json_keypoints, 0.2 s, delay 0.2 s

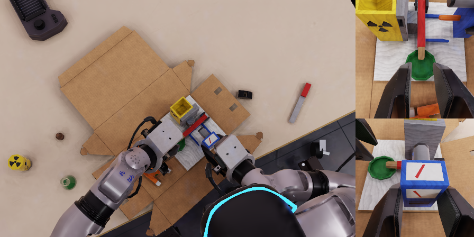R 218 -57 53, 82 26 -52, 30 -95 1, 34. L 254 22 52, 18 -61 -77, -95 -30 2, 24. Camera 123 67 918, 20 -9 -98, -41 -91 0
{"right": {"points": [119.8, -87.7, 114.7, 209.5, -31.3, 52.3, 225.9, -82.6, 52.7]}, "left": {"points": [233.0, 95.6, 144.8, 233.4, 15.5, 52.8, 275.1, 28.5, 52.1]}}

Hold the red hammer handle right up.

{"right": {"points": [117.7, -90.8, 104.8, 213.1, -50.5, 43.3, 219.2, -69.5, 43.5]}, "left": {"points": [235.9, 83.0, 126.6, 237.3, 3.0, 34.6, 279.1, 16.0, 34.3]}}
